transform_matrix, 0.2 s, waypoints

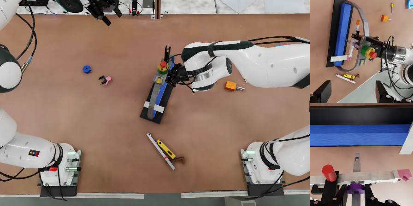R 392 -26 180, 25 65 -71, -94 35 -1, 29. L 514 199 454, -41 -59 -70, -5 -75 66, 70. Camera -88 36 1046, 36 0 -93, -1 -100 0
right matrix: -0.244 -0.936 0.253 0.392 -0.670 0.352 0.654 -0.026 -0.702 -0.010 -0.713 0.180; gripper: 0.029
left matrix: 0.911 -0.052 -0.409 0.514 -0.306 -0.751 -0.586 0.199 -0.277 0.659 -0.700 0.454; gripper: 0.070

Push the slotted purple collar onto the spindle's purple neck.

right matrix: -0.247 -0.936 0.252 0.394 -0.665 0.353 0.658 -0.017 -0.704 -0.005 -0.710 0.179; gripper: 0.000
left matrix: 0.912 -0.057 -0.406 0.514 -0.307 -0.751 -0.585 0.199 -0.272 0.658 -0.702 0.454
